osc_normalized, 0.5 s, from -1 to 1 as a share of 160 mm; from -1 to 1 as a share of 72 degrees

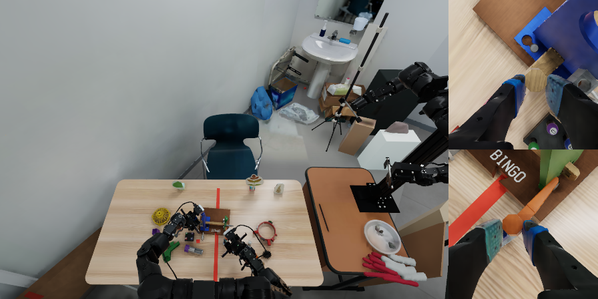R 292 -71 49, 56 48 -68, 65 -76 0, 15. L 386 90 61, 32 -36 -88, -76 -64 -2, 17. Camera -68 -62 1273, 62 0 -78, -1 -100 -1

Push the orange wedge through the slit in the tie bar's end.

[0.042, 0.003, 0.002, -0.001, 0.002, 0.001, 1.00, 0.000, 0.000, 0.000, 0.000, 0.000, 0.000, 1.00]
